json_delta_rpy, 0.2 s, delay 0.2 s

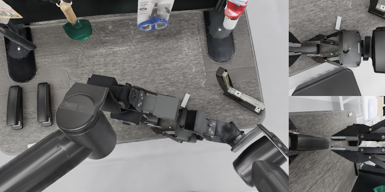R 395 -58 18, 32 85 -42, 94 -35 0, 29. L 409 -23 103, -11 -28 -95, -93 36 0, 9. Camera 291 -15 942, 19 -2 -98, -13 -99 0

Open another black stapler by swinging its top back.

{"right": {"position": {"x": 7.1, "y": -0.9, "z": 11.3}, "rotation": {"roll": 0.4, "pitch": -0.3, "yaw": -4.5}, "grip": 0.00}, "left": {"position": {"x": -1.0, "y": 13.6, "z": -2.5}, "rotation": {"roll": -2.6, "pitch": 0.7, "yaw": 5.6}, "grip": 0.52}}
